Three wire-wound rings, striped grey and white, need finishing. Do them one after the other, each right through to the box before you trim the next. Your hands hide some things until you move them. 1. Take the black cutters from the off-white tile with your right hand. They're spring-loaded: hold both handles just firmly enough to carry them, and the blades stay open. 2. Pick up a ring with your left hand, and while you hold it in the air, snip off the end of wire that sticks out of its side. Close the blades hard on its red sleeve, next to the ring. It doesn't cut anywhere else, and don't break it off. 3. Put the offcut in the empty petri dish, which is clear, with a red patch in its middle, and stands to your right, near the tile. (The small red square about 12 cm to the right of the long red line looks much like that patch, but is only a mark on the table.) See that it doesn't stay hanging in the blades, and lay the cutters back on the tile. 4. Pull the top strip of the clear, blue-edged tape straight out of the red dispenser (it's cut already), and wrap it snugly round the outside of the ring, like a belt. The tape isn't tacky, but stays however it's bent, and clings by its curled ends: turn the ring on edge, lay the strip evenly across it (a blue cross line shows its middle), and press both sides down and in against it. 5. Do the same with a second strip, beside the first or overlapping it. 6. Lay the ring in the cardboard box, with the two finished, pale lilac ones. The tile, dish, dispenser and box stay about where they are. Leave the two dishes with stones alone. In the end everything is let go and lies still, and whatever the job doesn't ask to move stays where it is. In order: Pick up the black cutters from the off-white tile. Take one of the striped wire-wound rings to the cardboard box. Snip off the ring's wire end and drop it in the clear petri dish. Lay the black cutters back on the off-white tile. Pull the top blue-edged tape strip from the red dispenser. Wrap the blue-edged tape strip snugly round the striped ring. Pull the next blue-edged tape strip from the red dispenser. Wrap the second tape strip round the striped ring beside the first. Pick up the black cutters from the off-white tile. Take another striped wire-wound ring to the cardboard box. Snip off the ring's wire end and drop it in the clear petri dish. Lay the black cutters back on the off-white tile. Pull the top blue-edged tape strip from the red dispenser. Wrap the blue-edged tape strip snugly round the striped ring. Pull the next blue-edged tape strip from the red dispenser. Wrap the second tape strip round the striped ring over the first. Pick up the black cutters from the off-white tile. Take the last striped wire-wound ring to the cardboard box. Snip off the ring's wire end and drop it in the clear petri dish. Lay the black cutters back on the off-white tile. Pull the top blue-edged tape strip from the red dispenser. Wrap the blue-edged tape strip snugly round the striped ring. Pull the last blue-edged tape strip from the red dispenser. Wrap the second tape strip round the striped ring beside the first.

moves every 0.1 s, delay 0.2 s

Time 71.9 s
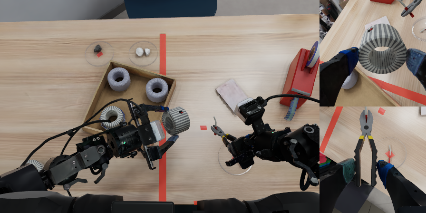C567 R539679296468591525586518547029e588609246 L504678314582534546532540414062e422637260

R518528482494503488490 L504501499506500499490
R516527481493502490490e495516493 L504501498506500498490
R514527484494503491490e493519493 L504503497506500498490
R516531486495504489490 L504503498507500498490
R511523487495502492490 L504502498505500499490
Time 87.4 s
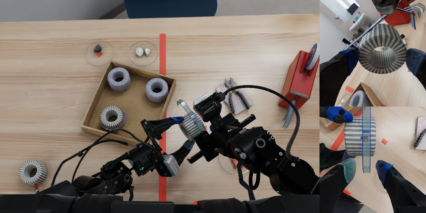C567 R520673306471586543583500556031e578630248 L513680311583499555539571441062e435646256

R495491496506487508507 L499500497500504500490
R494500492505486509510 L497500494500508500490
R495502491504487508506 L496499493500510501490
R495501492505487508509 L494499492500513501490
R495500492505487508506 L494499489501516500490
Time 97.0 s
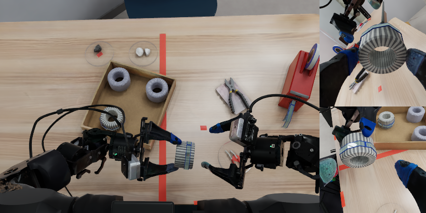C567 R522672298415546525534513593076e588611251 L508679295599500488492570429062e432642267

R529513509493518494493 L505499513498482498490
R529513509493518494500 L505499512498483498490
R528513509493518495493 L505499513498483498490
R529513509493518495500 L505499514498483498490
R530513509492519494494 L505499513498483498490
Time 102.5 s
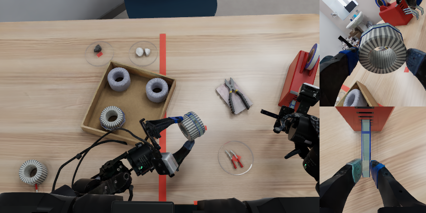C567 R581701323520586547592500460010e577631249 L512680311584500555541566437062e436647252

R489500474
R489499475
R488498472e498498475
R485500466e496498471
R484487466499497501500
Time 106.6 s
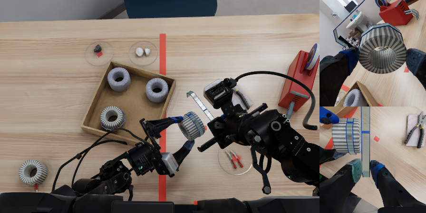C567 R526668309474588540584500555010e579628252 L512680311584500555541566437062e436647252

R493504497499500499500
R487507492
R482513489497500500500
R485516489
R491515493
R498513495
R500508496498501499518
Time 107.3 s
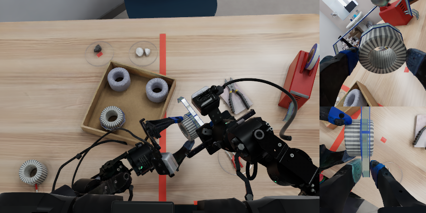C567 R520672307475588539584499555010e576632253 L512680311584500555541566437062e436647252

R500506494497500499518
R500504495498500500512
R500503496
R500492495499498501511
R498481493500496503511e509489503
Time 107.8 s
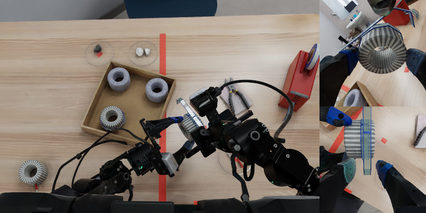C567 R520673308475588540584499555027e576631253 L512680311584500555541566437062e436647252

R496484493503491506512e514484495 L500500499500502500490
R495492494506487508507 L500500497500504500490
R495499491506486509509 L499500494500507500490
R495504486503486509506 L496500493500510500490
R495504487503486509509 L495500490500514500490
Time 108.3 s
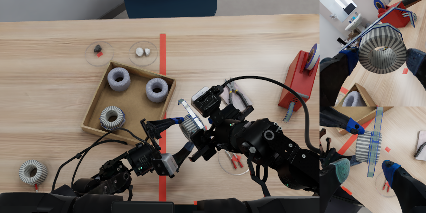C567 R516666306458581542573503568046e581625251 L513679309586499550539565435062e436647253

R496504488503487509507 L494500489500516501490
R496504487503487509509 L493500489500517501490
R496504487504486509506 L493500488501518501490
R496505488504486509509 L493500487501519501490
R497505489503487509507 L494500487500518501490
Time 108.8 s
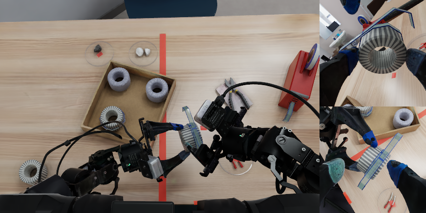C567 R511664301434566535551505586060e585619247 L511679303597498524519565427062e432645258

R500506491501493505500 L495501494500511501490
R500506492501493504506 L496501495500509501490
R497504490502491506506 L496500493500511501490
R497505491501492505500 L496500493500510500490
R496504491501491506506 L496500495500509500490
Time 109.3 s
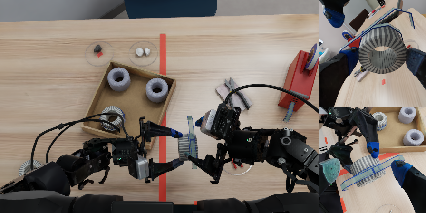C567 R509664299421554527534503594071e585618246 L509679297600499501501565424062e432643264

R495503491502490507506 L497501494500509501490
R497503494503492506500 L498499496500508501490
R497501496503493505500 L499499497500506500490
R497501496503493505500e501498510 L499500498500505500490
R499501498501496503500e502496509
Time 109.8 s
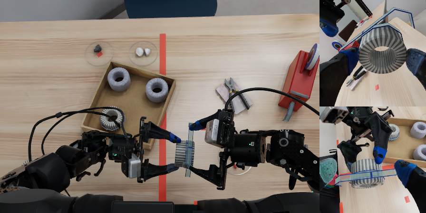C567 R507664295412545516519501598077e584620246 L507679294599499487491566425062e432642267

R502503500
R502502501
R501502500
R501502500
R501501500
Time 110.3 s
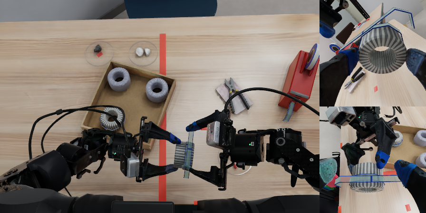C567 R506664294410541513515500599077e585620248 L507679294599500485489565425062e432642268

R501502500
hold
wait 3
R502503502495500501500
R504506504490500502500
R505508507489501502500
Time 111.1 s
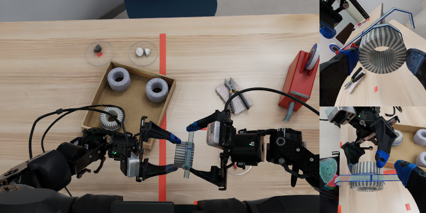C567 R507665294410542512515503599077e584620249 L507679294599500485489565425062e433642268

R505508507489501501500e501493521
R503510502493500500500
R502512500
R500514498
R498515496
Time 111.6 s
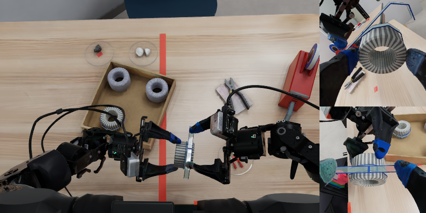C567 R509669295409542507515518597077e584620254 L507679294599500485488565425062e433642268

R499517494e498501506
R500519492e498500507
R501514495499499498516 L500498501
R501508499500500499516 L500498501
R501507500501500499496 L500498501
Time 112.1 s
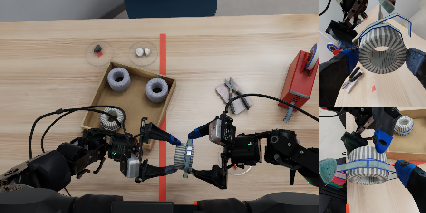C567 R508675294409540507516518597084e583621256 L507680293599501484487565425062e433642268

R500507500501500500490
R499508498500500500481
R499509497499500500486
R499507497499499500491
R499507497499499500507
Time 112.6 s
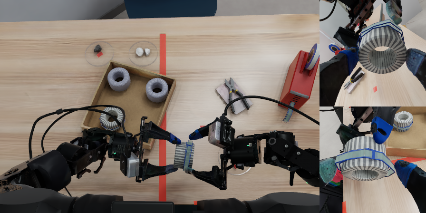C567 R508678295409541508516517597071e582623256 L507679294599500485488565425062e433642268

R500509497500500500508
R500509498500500500505
R499506497499500500483e499501504
R499506497499500500483e499500504
R500503498499500500490
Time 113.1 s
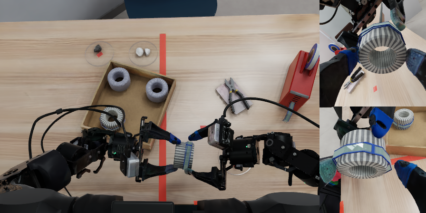C567 R508682294409541507516517597071e581624257 L507679294599500484488565425062e432642268

R500501500500500500494
R500501500500500500494
R500501500500500500495
R500501500500500500505
hold
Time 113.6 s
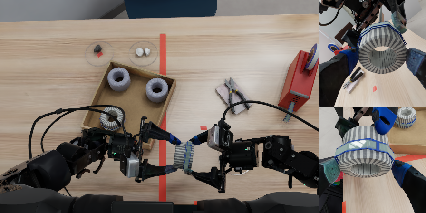C567 R508682293409540507516518597067e581624258 L507679294599500484488565425062e432642268

hold
R500500500500500499514
R500500500500500499514
R500498500500499500510
R499497501
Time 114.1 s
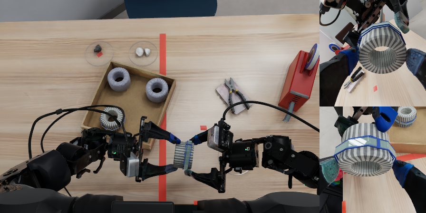C567 R509683293409542507516518597079e581624257 L507679294599500485489565425062e432642268

R503491501
R508486500
R516479501501501500500
R520474504501502499500
R521482511500506498500 L498501503498497505490
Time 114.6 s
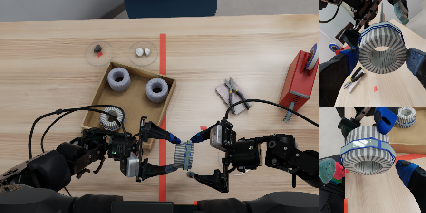C567 R511678293409542507516518597080e583621257 L507679294599500485489565425062e432641268

R519492517500510497500 L495502507496494510490
R516502519500511497500 L491502511494492513490
R515506520500511496500 L489503512493491515490
R515509520499512496500 L489501512494491516490
R514509519499512497500 L489501512494491516490
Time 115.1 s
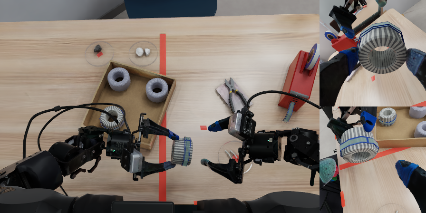C567 R520674301413545521531517594080e586615254 L505680298599516493485557419062e427639266

R514509519499512497500 L489501512493491516490
R513510518499511496500 L490501512493491516490
R513509518499511496500 L489501512493491515490
R513509519499512497500 L489501512494491515490
R514509519499512497500 L489502512494491516490
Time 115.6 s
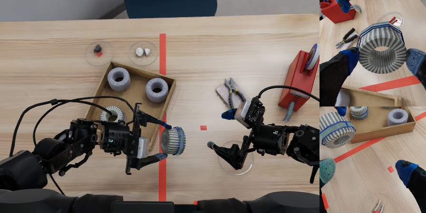C567 R527678311422551537550515585080e586616255 L500682304590544506485543411062e421635265

R514509518499512497500 L489502512493491516490e495491510
R514510518499511497500 L489501512493491516490e496490514
R513510518499511497500 L488501514494492518490
R513510518499512496500 L489500514495492517490
R513508519499512497500 L490500514495492516490
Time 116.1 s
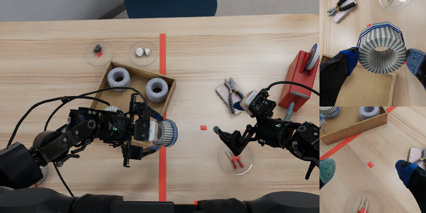C567 R534683321434555551567512573080e585618256 L494684310571569512490527404062e420632268

R513508519499511497500 L491500514494492515490e505491522
R514507520500512497500 L490500515494491516490e505488526
R514506522500512497500 L488501516495491518490
R513506521500512497500 L488502516495491517490
R513506522500512497500 L489502515494491516490
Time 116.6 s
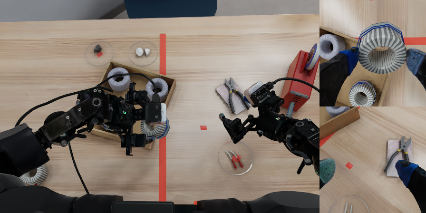C567 R541687330450560563581508558080e582621258 L489684316547587512499514401062e424630277

R513507521500511497500 L488502515493491517490
R513509520500511497500 L488501515493491517490e518493523
R512511518500512497500 L488501515494490517490
R508515512499511498500 L487502514495491516490
R504516508499509498500 L490503511495493513490
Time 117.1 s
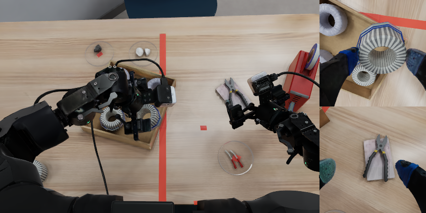C567 R548692339467562571592503540080e579626261 L485685322519598506512504401062e432628286

R503515505500507498500 L491503509496494510490
R502511503500504499500 L493502507497495507490
R501509500499503500500 L495504504498497505490
R501507499500503500500 L496507502499498503490
R500507499 L496508501500499503490
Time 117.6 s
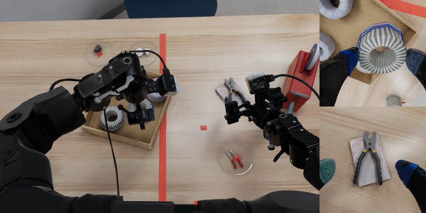C567 R550698342476564573595501530080e575630263 L482686326505600502520501402062e439627291

R500508498499502500500 L495508502500499503490
R500509497 L497509501499499502490
R499508497499502499500 L496509500498499503490
R500506497 L496507500
R499505496 L497504499
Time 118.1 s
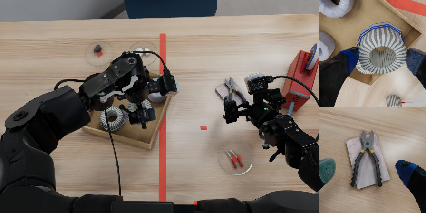C567 R550700343480563575597500526080e573632263 L481689327502600501521501402062e441628291

R500504496 L496502500
R499504496 L497501500
R499504496 L497501500
R499504496 L497501500
R500504496 L497501500
R500503496 L498501500
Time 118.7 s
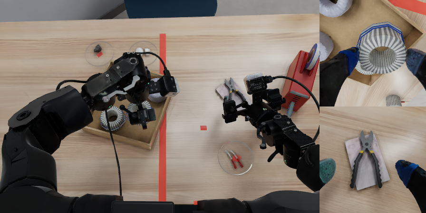C567 R550700343480563575597500526080e573632263 L481690326501600500521500402062e442628291

R500502498
hold
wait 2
L500512500
L500525500
L501534497
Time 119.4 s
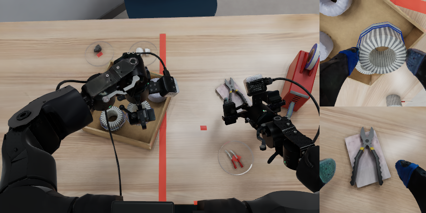C567 R550701342480564575597500526080e573632263 L481692327500600501521501402062e443629291

L502535497
L501525498
L500516498e509510494
L501507500500499499514e505508494
L504502498500498498512
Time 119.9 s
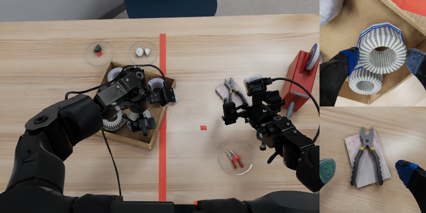C567 R550701342480564575597500526080e573632263 L480705327498600501520501402062e447632290

L503499500500500499509
L502498500
L501487501
L502475501
L488468495501495499500
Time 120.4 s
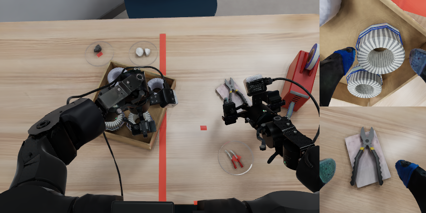C567 R550701342480564575597500526080e573632263 L481705325500600499521499402073e445633288

L474466490502491499500
L464480486501489500500
L468493482500490499500
L469500480500490499500e468491483
L480500488500493499500e478491490
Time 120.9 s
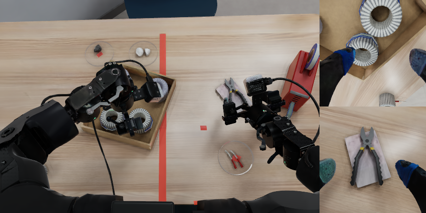C567 R550701342480564575597500526080e573632263 L469694321500600501534501406073e432631284

L479499489500494500505
L477498487501492499505
L466500483500489500500
L478501487499492499500
L481500488500493499500
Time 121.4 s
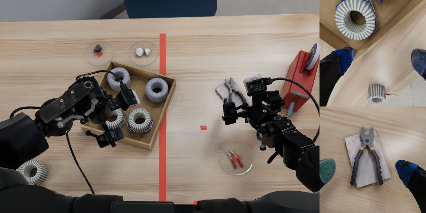C567 R550701342480564575597500526080e573632263 L454694314499600501548501412077e421627276

L477499486501491498500
L466500482500489500500
L478499489500493500500
L481499489500493499500
L477499487500491498500
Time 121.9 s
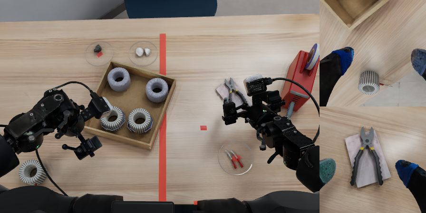C567 R550701342480564575597500526080e573632263 L441694308498600501559502419077e412622268

L465500482499489501500
L478500488500493501500
L480500489500493500505
L476500487501491498505
L464500483500488500500
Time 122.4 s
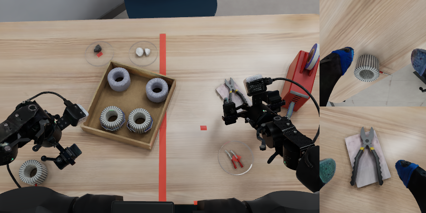C567 R550701342480564575597500526080e573632263 L432694302501600501569500427079e407616261

L476500488499492501500
L480500490500493501500
L480500490500493499500
L475500488500492500500
L479500490500493500500
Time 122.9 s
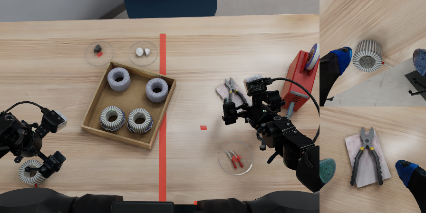C567 R550701342480564575597500526080e573632263 L419694296500600501578500438081e404610256

L485500491500495500500
L490500494500497500500
L493503495499497500500
L494504497
L494505497500498500500
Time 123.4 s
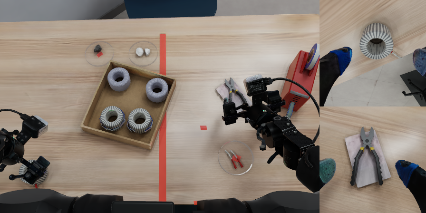C567 R550701342480564575597500526080e573632263 L412695293500600501583501444081e403606253

L495505497500498500500
L495505496500498500500
L496505497500498499500
L498504497
L499502499
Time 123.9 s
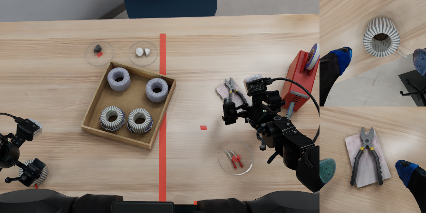C567 R550701342480564575597500526080e573632263 L408697291500600501585501447081e403606253

L502501500
hold
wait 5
R500507500500500500494 L501509500
R500515501500500500494 L501517500
R499520501500500500495 L501522498
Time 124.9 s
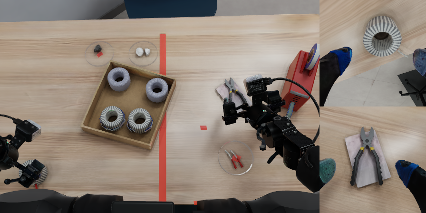C567 R550702342480563575597500525078e571633264 L408698291501600501585500447081e404608254

R500520502 L499522498
R501514503 L499516499
R502507504 L498511499
R501499506501500500470 L498505500500500501465
R500499504500500500470 L498502499500500501465
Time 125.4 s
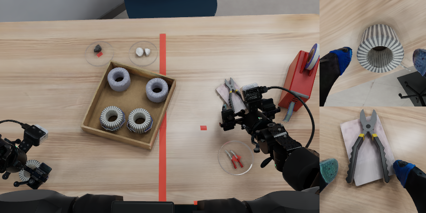C567 R550710342480563575597500525074e566637266 L409707291501600501585500448081e405614255

R498499503500500500482 L498500499500500501477
R497499503 L499500499500500501486
R498499503 L498500499500500501486
R498499502 L498500499500500501486
R498492501500499502507 L498500499
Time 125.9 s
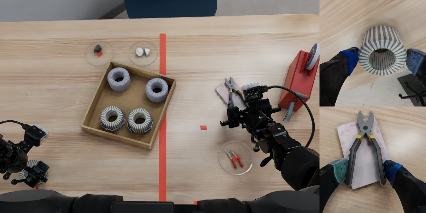C567 R551710342481563575597500525047e566637266 L409707291501600501585500448062e406614256

R498485501502499503500
R499473500505499504500 L499493499500498497490
R500467498506499505500 L499485499500495494490
R495470491506499507500 L500473501500492490490
R490474487506498508500 L502465504501490487490
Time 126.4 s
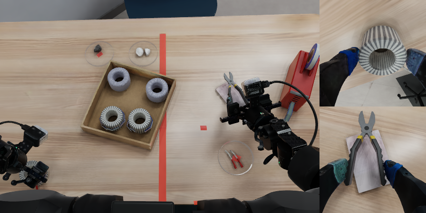C567 R549701343476558577596503528047e570634264 L409705290504600500587497451062e405612255

R485481484507498508500 L512467510502490486490
R485486484507499508500 L520471514501490487490
R490494488504499506500 L519482513501494491490
R492495489504500504500 L522486515502496492490
R492494489505500505500 L527486516501494491490
